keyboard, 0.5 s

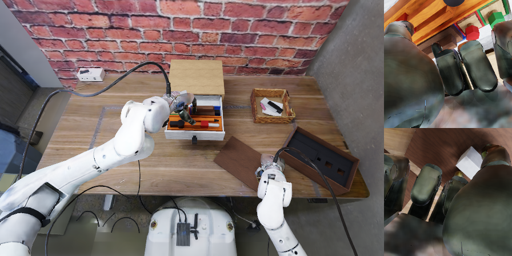R 310 807 269, -14 98 11, -62 0 -79, 39, tips 40 -136 241, 42 -185 242, 32 -140 150, 53 -143 143, 67 -149 120. L 7 583 406, 38 93 -3, -2 4 100, 34, tips -8 144 239, -7 189 237, 4 149 142, 22 154 133, 41 162 118. Camera 833, 0 85 52, 100 0 0

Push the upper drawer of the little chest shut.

R> f1 x39 thumb 2 -9 -4 index 2 12 -4 L> a2 r2 s35 i9 e5 l16 x14 thumb 3 6 -3 index 2 -8 -3
